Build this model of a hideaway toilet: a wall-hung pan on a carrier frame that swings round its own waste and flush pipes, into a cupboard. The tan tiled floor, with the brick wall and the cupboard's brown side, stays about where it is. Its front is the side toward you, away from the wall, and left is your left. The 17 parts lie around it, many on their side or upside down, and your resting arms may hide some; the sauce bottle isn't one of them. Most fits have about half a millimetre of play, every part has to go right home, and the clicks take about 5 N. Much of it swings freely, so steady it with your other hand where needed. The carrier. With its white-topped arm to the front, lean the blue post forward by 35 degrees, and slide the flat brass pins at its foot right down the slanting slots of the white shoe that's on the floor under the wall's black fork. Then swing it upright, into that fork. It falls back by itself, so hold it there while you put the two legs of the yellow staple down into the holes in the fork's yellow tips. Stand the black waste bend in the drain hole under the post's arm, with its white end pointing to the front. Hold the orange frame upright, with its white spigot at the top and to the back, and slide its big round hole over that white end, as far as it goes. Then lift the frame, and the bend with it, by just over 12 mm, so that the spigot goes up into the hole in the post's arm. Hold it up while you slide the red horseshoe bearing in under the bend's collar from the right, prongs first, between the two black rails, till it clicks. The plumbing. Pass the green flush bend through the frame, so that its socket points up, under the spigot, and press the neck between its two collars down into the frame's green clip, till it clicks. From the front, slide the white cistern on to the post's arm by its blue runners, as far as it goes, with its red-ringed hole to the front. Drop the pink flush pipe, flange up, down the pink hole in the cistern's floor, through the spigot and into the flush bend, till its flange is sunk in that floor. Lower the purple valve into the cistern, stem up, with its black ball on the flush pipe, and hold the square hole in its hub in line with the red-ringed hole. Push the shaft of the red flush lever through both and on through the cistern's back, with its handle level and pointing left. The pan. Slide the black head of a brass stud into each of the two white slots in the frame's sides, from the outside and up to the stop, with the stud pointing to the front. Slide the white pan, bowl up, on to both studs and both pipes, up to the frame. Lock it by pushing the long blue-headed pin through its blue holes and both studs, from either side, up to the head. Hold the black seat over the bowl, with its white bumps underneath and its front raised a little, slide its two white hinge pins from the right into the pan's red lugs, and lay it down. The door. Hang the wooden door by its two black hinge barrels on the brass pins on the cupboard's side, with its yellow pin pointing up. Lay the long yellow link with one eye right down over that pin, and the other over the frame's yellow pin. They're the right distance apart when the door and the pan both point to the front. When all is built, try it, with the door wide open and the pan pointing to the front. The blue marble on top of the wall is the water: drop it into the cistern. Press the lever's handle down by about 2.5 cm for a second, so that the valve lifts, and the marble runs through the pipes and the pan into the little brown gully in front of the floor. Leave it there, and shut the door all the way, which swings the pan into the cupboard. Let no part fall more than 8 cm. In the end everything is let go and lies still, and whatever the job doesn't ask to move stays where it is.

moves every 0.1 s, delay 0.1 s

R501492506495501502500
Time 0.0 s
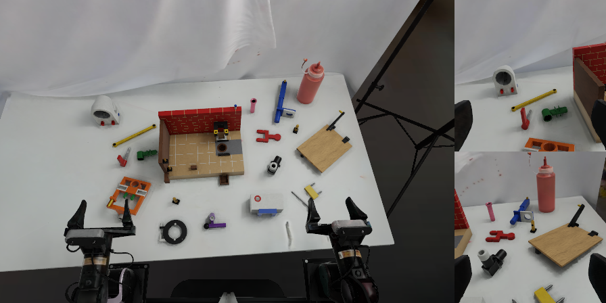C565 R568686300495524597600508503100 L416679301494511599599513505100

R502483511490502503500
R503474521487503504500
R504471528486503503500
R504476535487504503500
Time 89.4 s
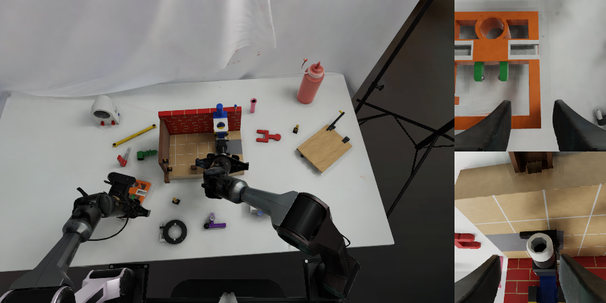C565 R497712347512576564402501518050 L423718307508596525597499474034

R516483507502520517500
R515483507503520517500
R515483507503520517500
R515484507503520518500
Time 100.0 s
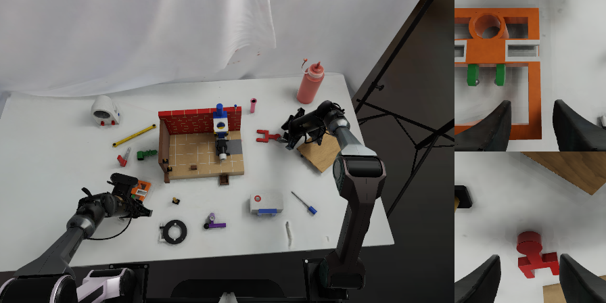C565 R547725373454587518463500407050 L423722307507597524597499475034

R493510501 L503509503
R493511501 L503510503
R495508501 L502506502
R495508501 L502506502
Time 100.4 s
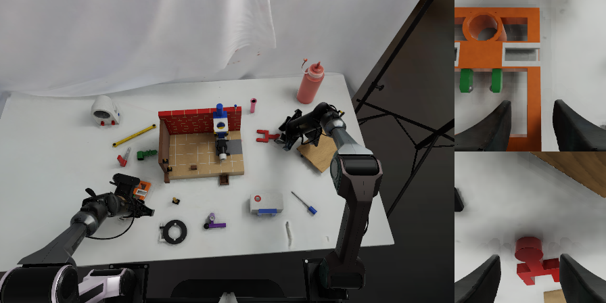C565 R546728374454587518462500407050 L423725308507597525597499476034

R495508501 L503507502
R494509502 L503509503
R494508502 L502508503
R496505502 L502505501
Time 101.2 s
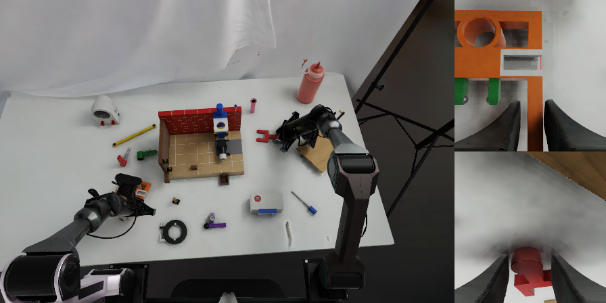C565 R544732374454587518462499408031 L424728310508596525597499476015

R498500500501499500476 L502501499500501501490
R498500499501499500476 L502501499500501500490
R499501499500500499476 L501501499500500500490
hold
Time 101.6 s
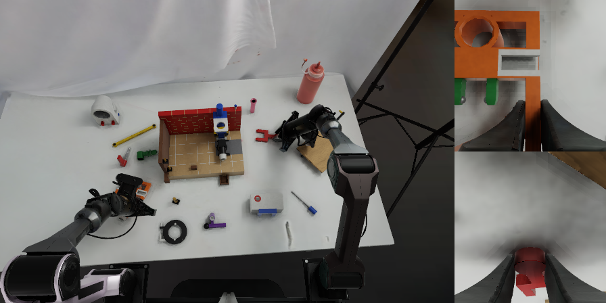C565 R544732375454587519462500407025 L424728310507596525597499475010

hold
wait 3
R500492499 L500492499
R500484499 L500484500
R501477500 L500477500
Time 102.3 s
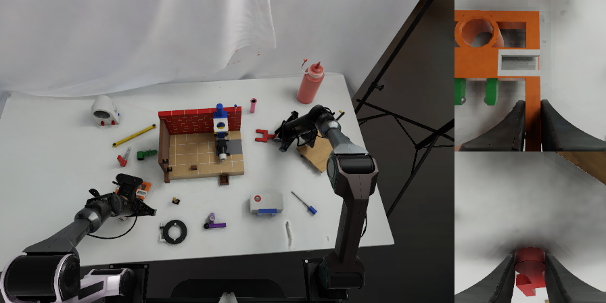C565 R544731375455587519462501407025 L424728309508597525597499475010

R500471501 L499472503
R500477502 L499477506
R500484503 L498484507
R500490502 L498490507
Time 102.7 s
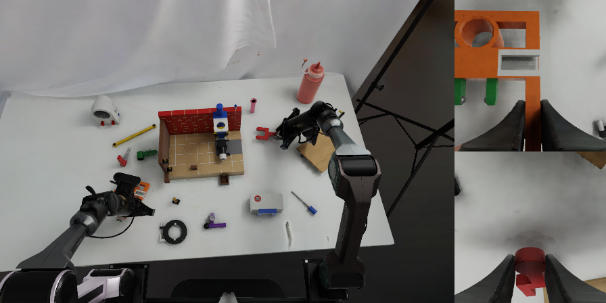C565 R544726374456588519462500408025 L424723308508597523597498475011

R500492502 L499491507503501501490
R500492503 L498491507503500501490
R500493503 L498491507503500501490
R501494502 L499493506
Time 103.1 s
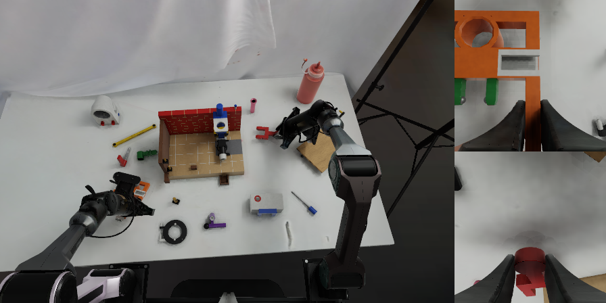C565 R544725374455587519462501407025 L424722308508597523597498475011

R501497501 L499496504
L500498502
hold
hold
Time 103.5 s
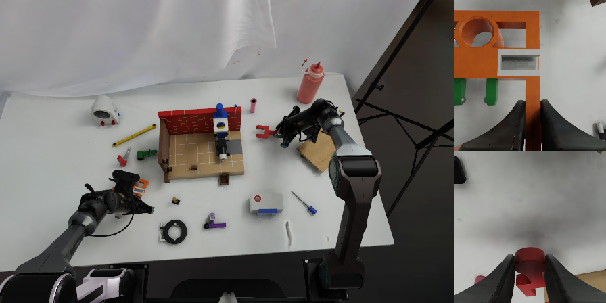C565 R543724375455587519462501407025 L424720309507597525597499475011

hold
R497496496504493499490 L501490505501501500490
R495491492507487498490 L501480511
R493490490509483498490 L501468514502502500490
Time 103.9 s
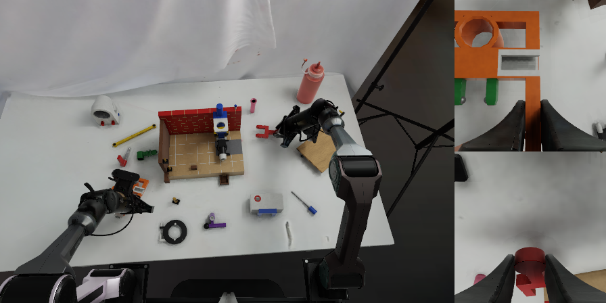C565 R543723375455587520465503406025 L424719310507596525597499475011

R492491489508482498490 L501462514503502500490
R492494490506485499490 L501467510
R492495489506486499490 L500466507502501501490
R492496489506486499490 L499464505
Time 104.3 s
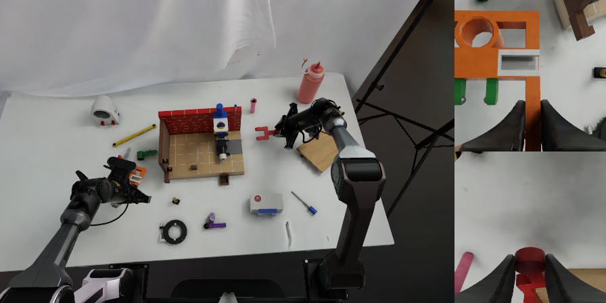C565 R542719372454586520482513402025 L425707316508595529596500473011

R492495489506486499490 L499459505502501502490
R493497491504490500490 L499472503
R493497491504490500490 L498472500501501501490
R493497490505488500490 L498468498501501502490
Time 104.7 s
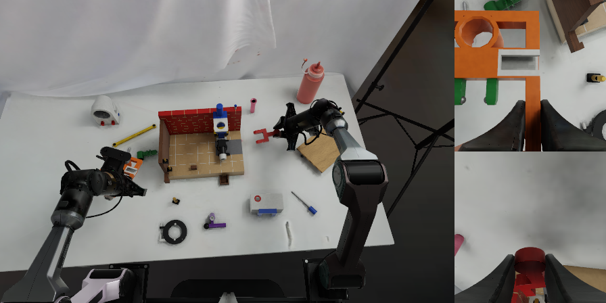C565 R541716370452585520495520402025 L424695318506595531596503472011

R492496489506486499490 L497460498502501502490
R493498491504490500490 L498472499
R492496490506488499490 L498476498501504504490
R491494487508485499490 L499477498501509508490
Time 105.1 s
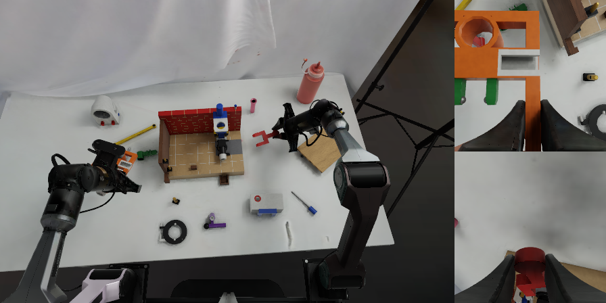C565 R540714368450585519507526404025 L424684318505594533595505470011

R490492485510481499490 L501484500501514511490
R490491485511479499490 L502494503501518513490
R490491485511479499490 L503502506500520514490
R490491485511479498490 L503504508500520514490
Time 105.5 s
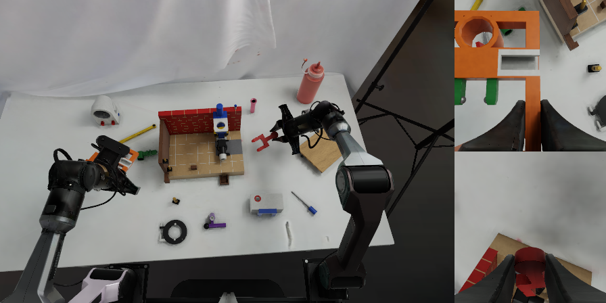C565 R538711364448583519526537411025 L424679318499594534589516457011

R490491484511479498490 L504505509500520514490
R489492484512479499490 L505505510500520514490
R490492484512480499490 L506505512501521514490
R490492484512480499490 L507504513501521514490
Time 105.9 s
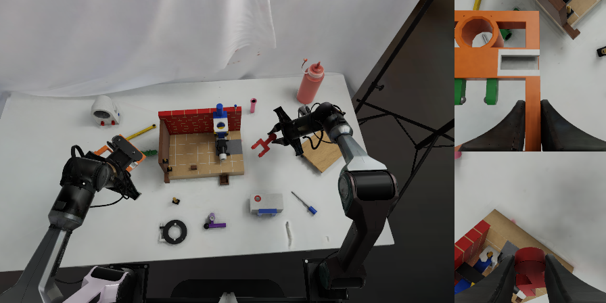C565 R536707360445582518546547425025 L426680319493594533574528439011

R490492484512480499490 L508504514501521514490
R490492484512479499490 L508503514501521514490
R490492483512480499490 L509503514502521513490
R490492483513480499490 L510502514502521513490
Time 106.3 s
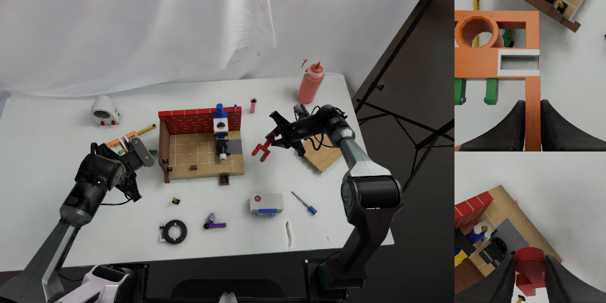C565 R534703356443580517561556444025 L428681322487592536553537424011

R490493483513480499490 L511502513502521514490
R490493484513480499490 L512503513501521514490
R491493484513480499490 L513502513502521514490
R491493483513480499490 L514501513502521513490
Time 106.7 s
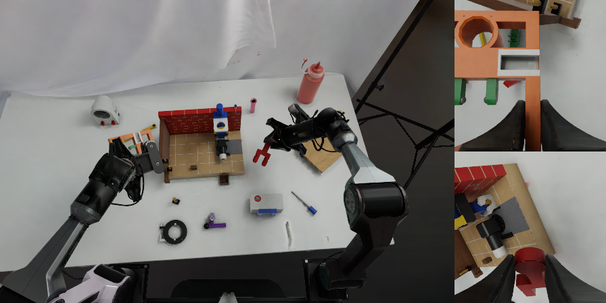C565 R531700351440579516572561467025 L431681325482590540529544415011

R491493483514480499490 L515501513502521513490
R491493483514481499490 L515501513502521514490
R491493483514481500490 L516501513502521514490
R491494483514481500490 L517500512502521514490
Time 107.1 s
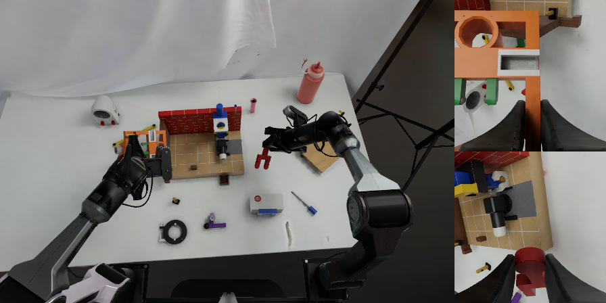C565 R530697347438577515577563494025 L436681328479586546502547412011

R491494483514481500490 L519499512502521514490
R491494483514481499490 L520499511503521514490
R491494482514481499490 L520500511503521514490
R491494482514481500490 L521500510503521514490
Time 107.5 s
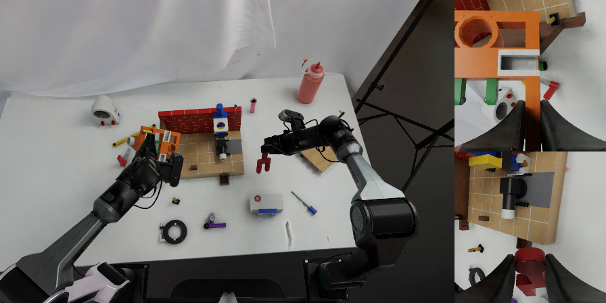C565 R528694342436575515576562520025 L442680330478582552475547415011

R491495482515481500490 L522500509503521514490
R492495483515481500490 L522500509503521514490
R492495483515481500490 L523500508503521514490
R492495483515482500490 L524500507503521514490
